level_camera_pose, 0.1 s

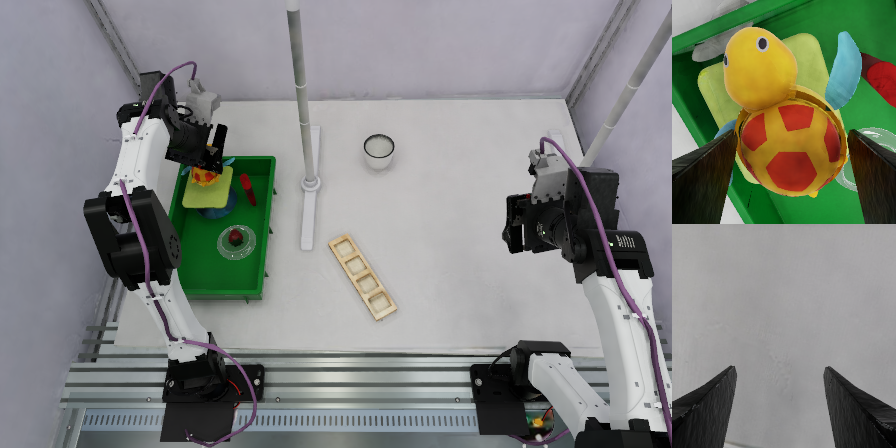R 309 740 404, -17 71 69, 98 3 21, 54. L -325 796 621, 20 87 45, 93 -3 -36, 69. Camera 941, -4 87 50, 100 4 0
R577685351483571569598503521054 L419699405520587545593497464069

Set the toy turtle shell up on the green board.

R579686351487570570598501518054 L416698406513588545596500472045
